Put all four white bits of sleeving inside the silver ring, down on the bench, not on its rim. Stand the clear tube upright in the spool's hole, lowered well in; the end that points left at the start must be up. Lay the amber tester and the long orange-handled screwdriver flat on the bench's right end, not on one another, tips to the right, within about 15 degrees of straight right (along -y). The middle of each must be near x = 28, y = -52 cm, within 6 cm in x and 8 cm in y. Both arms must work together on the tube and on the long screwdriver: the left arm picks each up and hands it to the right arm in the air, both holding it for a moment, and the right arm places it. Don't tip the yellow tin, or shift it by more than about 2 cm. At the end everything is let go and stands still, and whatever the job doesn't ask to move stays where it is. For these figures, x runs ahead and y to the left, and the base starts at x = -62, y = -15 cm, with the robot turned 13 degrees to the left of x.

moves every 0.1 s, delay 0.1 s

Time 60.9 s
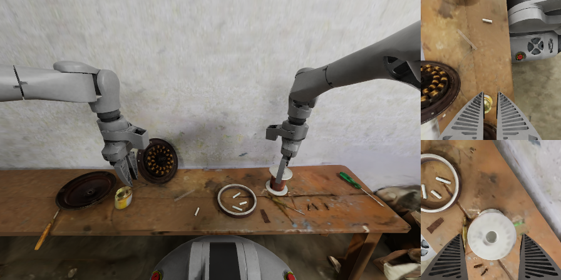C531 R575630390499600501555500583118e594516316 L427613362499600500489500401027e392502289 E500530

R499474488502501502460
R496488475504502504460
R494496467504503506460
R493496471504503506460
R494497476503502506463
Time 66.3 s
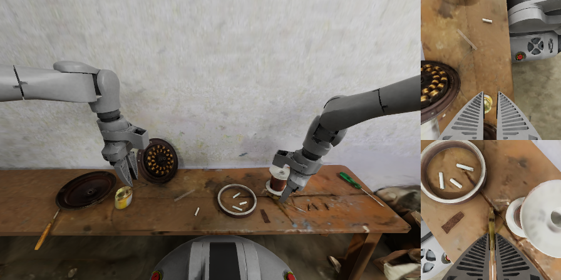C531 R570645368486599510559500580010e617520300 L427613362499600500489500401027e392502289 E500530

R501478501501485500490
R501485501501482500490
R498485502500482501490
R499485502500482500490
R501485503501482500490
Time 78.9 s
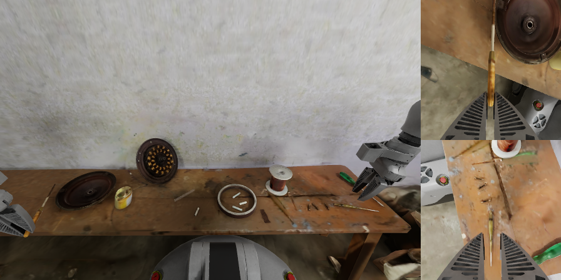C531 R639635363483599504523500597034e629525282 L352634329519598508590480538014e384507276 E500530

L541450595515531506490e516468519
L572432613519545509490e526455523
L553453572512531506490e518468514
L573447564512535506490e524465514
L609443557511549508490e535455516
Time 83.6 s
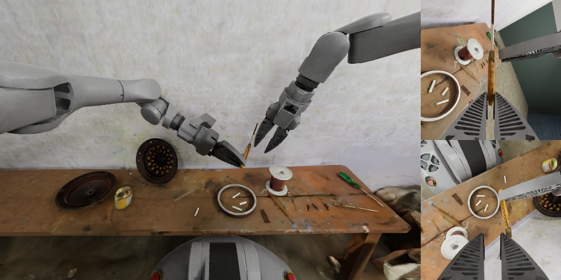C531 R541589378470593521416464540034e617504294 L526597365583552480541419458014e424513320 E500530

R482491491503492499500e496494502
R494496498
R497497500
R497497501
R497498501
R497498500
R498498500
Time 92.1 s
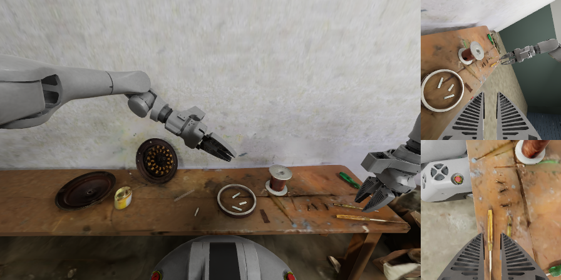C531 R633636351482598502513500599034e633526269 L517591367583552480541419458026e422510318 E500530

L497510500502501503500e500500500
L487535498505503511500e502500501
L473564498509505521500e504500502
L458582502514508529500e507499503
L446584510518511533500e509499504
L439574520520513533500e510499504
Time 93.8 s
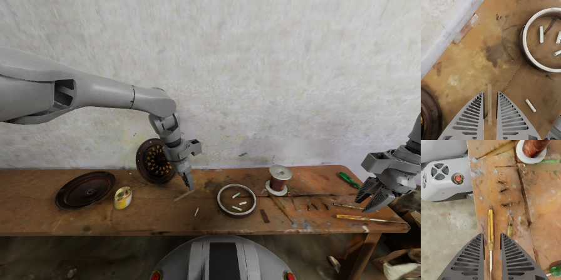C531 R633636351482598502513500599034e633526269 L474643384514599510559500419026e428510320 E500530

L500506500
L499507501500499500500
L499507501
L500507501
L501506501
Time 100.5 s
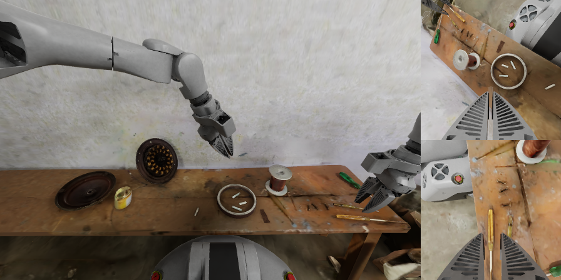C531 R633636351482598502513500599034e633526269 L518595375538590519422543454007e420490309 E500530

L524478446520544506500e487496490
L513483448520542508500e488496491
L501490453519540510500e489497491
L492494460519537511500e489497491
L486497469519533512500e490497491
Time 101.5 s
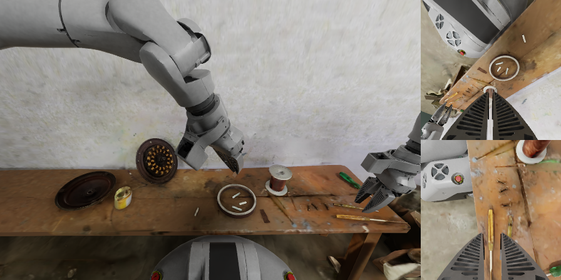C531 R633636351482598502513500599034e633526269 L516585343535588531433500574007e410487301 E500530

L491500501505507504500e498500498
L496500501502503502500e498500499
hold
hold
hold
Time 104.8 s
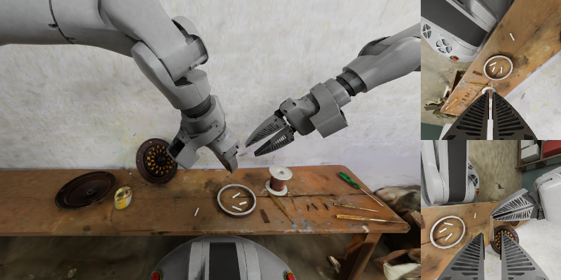C531 R527573351428569508431428502034e629512278 L513585344533588535440491579007e409487300 E500530

R494506501
R495505501
R497503500
R496503500
R496503501e498495502
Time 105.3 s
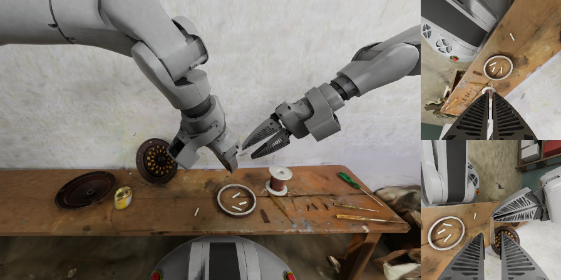C531 R525575351428569508431428503034e628513279 L513585344533588535440491579007e409487300 E500530

R495504501e498494502
R498503501500500500473
R499501500500500500473
R501501500500500500487
hold
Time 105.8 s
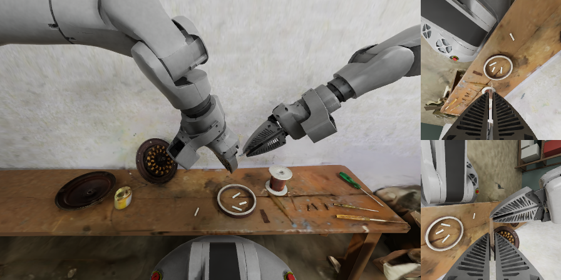C531 R523576352428569508431427502009e628511280 L513585344533588535440491579007e409487300 E500530

hold
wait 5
L500500500500500500519
L500500500500500500519
L500500500500500500512
hold
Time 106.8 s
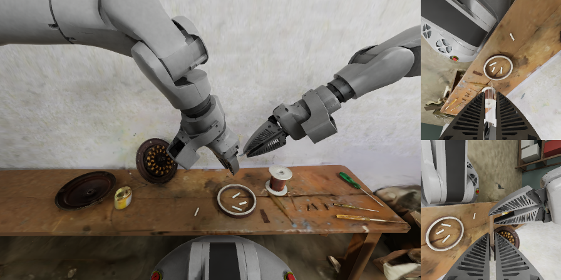C531 R524576351428569508431427502009e628511280 L513585344533588535440491579024e409487300 E500530

L498494497
L496488495
L491476492
L488469489
L492478495
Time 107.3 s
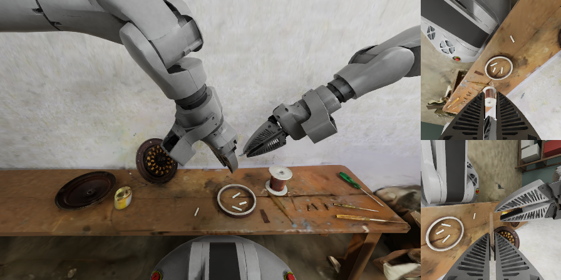C531 R524576351428569508431427502009e628511280 L511579341533588534440492579024e408485297 E500530

L496491500
hold
hold
hold
R505509504501501496500e499499501
R522531516505502487500e498496503
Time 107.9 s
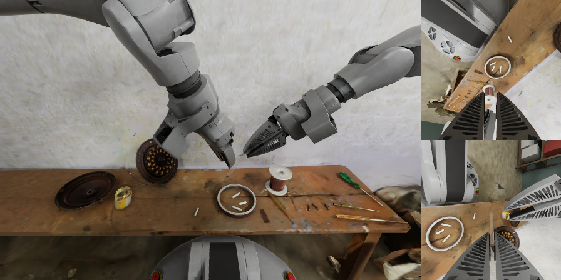C531 R524576352428569508431428502009e628511280 L510575340533588535440491579024e406483293 E500530

R546555533510504475500e496493506
R566561549514505467500e494491509
R578550560518505464500e493490511
R579532564520504465500e492490511
R569512560520504469500e493491510
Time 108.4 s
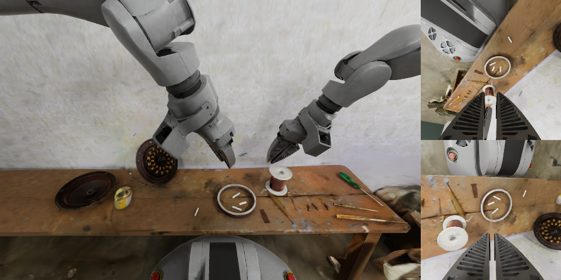C531 R559601378477591535403477497009e626507283 L510575340533588535440491579024e406483293 E500530

R551498550517503477500e494492508
R529495531511501486500e495495506
R511498512504500494500e497498504
R501501502
hold
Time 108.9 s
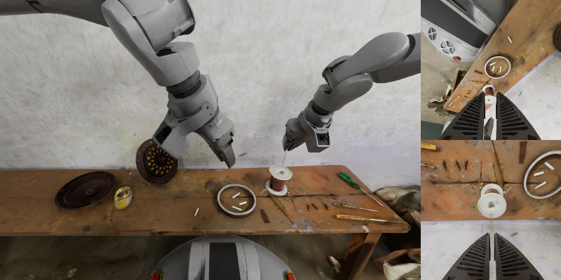C531 R573600391498587550400499497009e624505285 L510575340533588535440491579024e406483293 E500530

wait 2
R499503499
R499504499
R499505499
R499506499
R499506498
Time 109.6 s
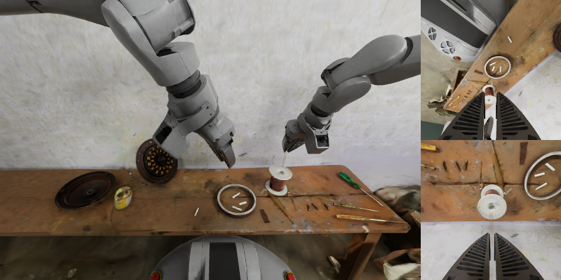C531 R573601391499587550400500497009e624505285 L510575340533588535440491579024e406483293 E500530

R500506498
R500507497
R500507497
R501507498
R501507499
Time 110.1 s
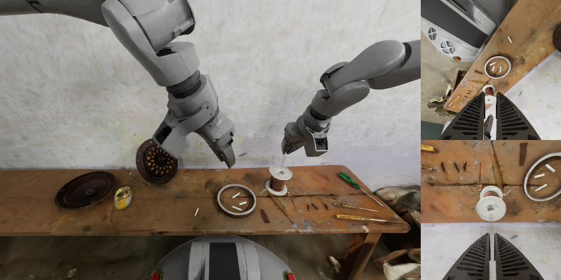C531 R573603390498587550400500497009e624506285 L510575340533588535440491579024e406483293 E500530

R500508499
R500508499
R500508499
R499508500
R499508500
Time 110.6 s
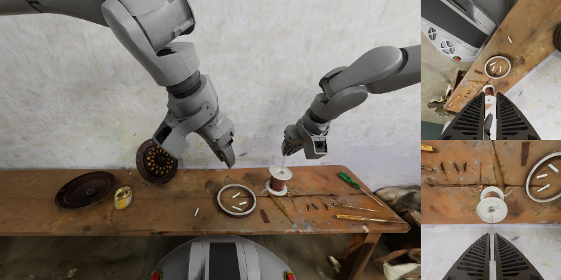C531 R573605390499587550400500498009e624507286 L510575340533588535440491579024e406483293 E500530

R499506500
R500505500
R500506500
R500507500
R500508500
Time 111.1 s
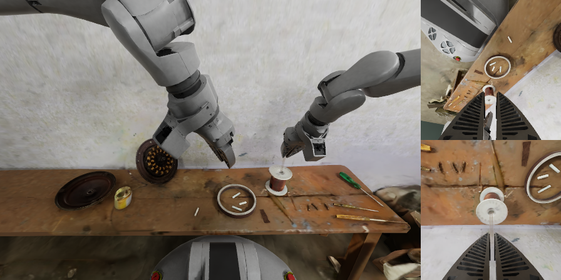C531 R573607390499587550400500497009e624508286 L510575340533588535440491579024e406483293 E500530

R499508499
R499507499
R499505499
R499504499
R499503499
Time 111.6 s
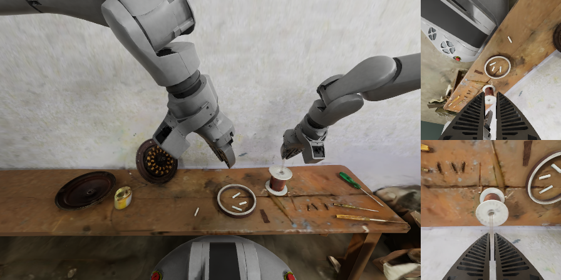C531 R573609391499587550400500498009e624509286 L510575340533588535440491579024e406483293 E500530

R499502499
hold
hold
R500513500
R500526501
R499533499
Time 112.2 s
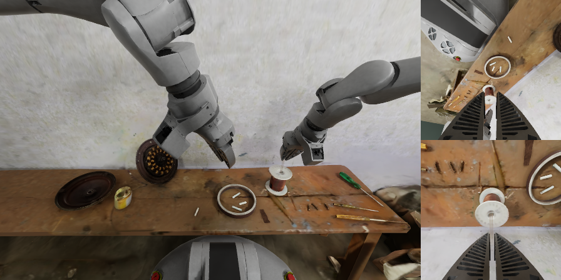C531 R573612391499586550400500497009e624510287 L510575340533588535440491579024e406483293 E500530

R499534499
R500526499
R501518499
R502509500
R502506500
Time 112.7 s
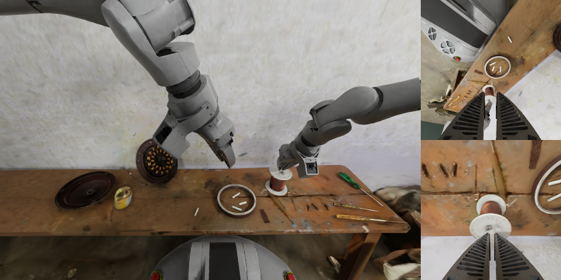C531 R572624390498587550400500497009e623514290 L510575340533588535440491579024e406483293 E500530

R502503501500500500516
R501501501500500500516
R501500500500501500511
hold
R501485500
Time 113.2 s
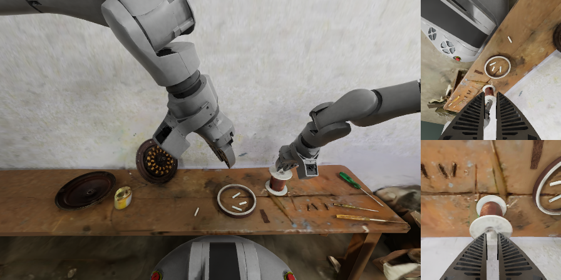C531 R572625391498587550400500497022e623514290 L510575340533588535440491579024e406483293 E500530

R501471500
R501451502501500500538
R499438503501500500538
R498456505502500500521
R500480506
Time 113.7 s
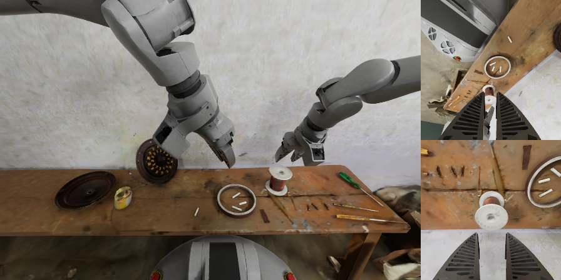C531 R573608390499587549400500497058e624509287 L510575340533588535440491579024e406483293 E500530

R501494502
R500496502
R500496502
R500498501
R500498501
hold
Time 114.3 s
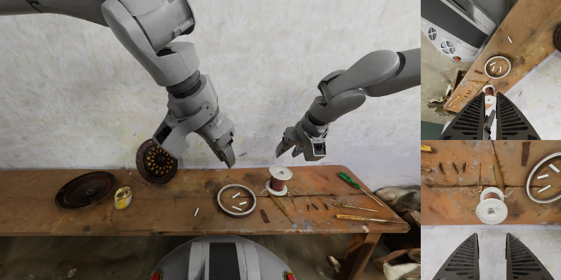C531 R573607390499587550400500498058e624508286 L510575340533588535440491579024e406483294 E500530

hold
L500512507497496499500e502506507
L497543525490486498500e509518524
L485587544483473498500e517536541
L466626548480465502500e522552550
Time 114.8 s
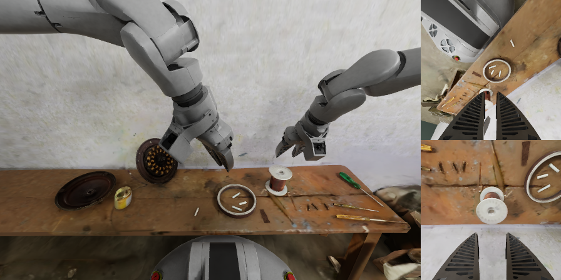C531 R573606390499587550400500498058e624508286 L508586346530590531430499571024e408488299 E500530

L446646536481465508500e524562547
L438636518485471512500e522560537
L453594504491481510500e515543522
L479542499497492504500e507520509
L496511501
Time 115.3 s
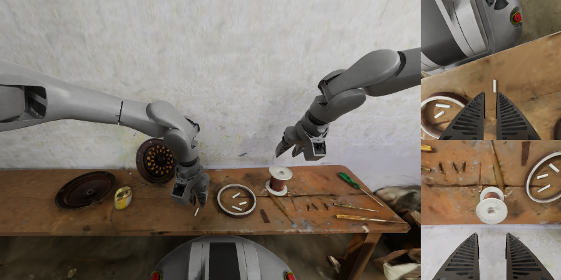C531 R573606390499587550400500498058e624508286 L485642358506598517405500531024e417510316 E500530

L500502502
L500501502
hold
hold
hold
hold
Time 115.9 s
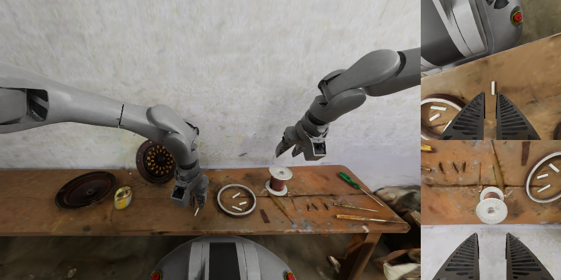C531 R573606390499587550400500498058e624508286 L484643358505598517405500530024e418511316 E500530

L499503500
L499505500
L499506499
L499506500
L498506500
L498506500
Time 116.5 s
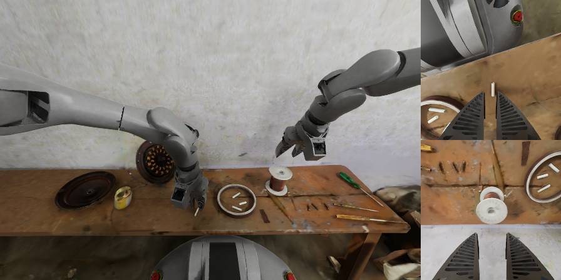C531 R573606390499587550400500498058e624508286 L484645358506598517405500531024e418512316 E500530

L498506501
L498506501500501500500
L498507501
L498507499
L497507499
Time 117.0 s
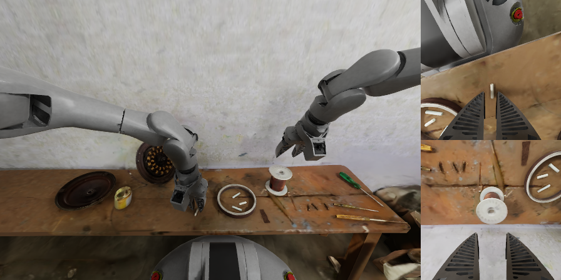C531 R573606390499587550400500498058e624508286 L484648359506598517405500532024e418514317 E500530

L498504500
L499504500
L499505500
L499505500
L499504500
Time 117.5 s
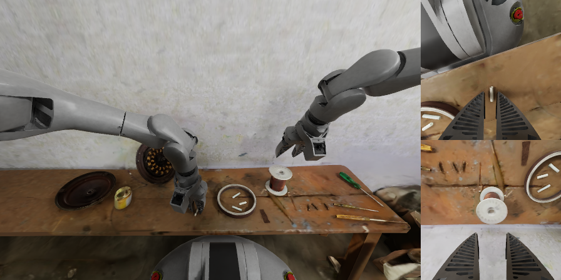C531 R573606390499587550400500498058e624508286 L483650358506598517405500532024e418515317 E500530

L499503501
L499503501
L499503501
L499503500
L499503500
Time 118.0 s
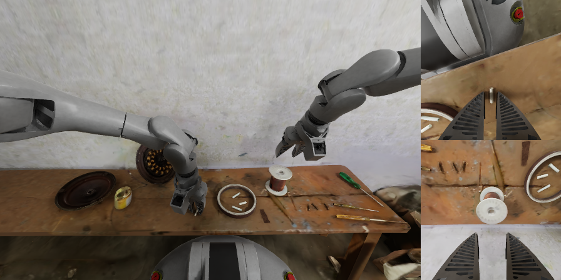C531 R573606390499587550400500498058e624508286 L483651358506598517405500532024e418515317 E500530

L499503501
L500500500
hold
L500499500
L499499500
L499498499
L499498499
L500499499500500500483
L500500499499499500483
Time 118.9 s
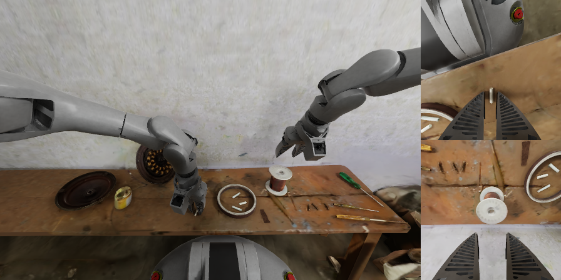C531 R573606390499587550400500498058e624508286 L483651358506598517405500532014e418515317 E500530

L499500499499499500493
hold
L499495500
L500490500
L500473500
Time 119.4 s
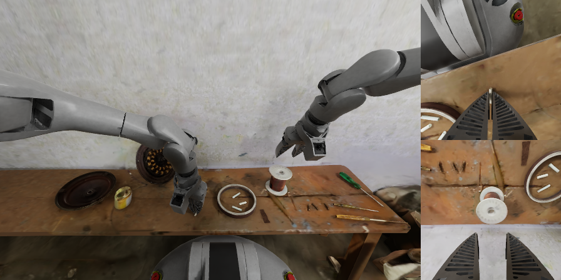C531 R573606390499587550400500498058e624508286 L483650358506598517405500531005e418514317 E500530

L501458500
L501451502
L500451502
L500470502
L500489502
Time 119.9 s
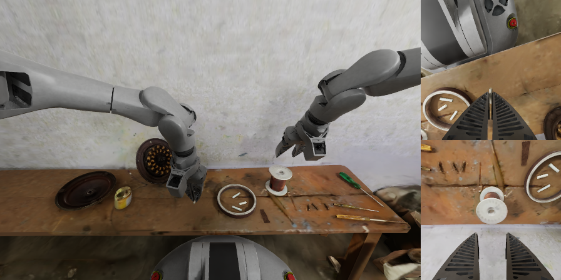C531 R573606390499587550400500498058e624508286 L483631358506598517405500531005e415505313 E500530

hold
L500500498
hold
hold
L503502502e505500503
L512507510500499501500e519502511
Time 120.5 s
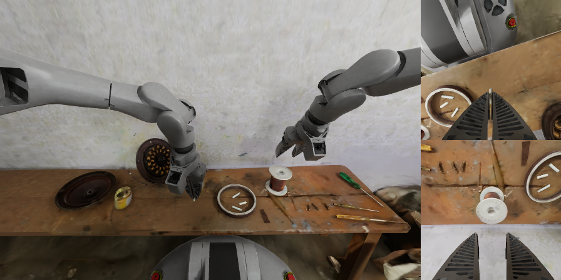C531 R573606390499587550400500498058e624508286 L483630358506598517405500531005e417504313 E500530

L524513520499497502500e536506520
L539519526499496502500e552511525
L551522528500496501500e561514524
L559522524501497500500e564516519
L561519518501497499500e560517512
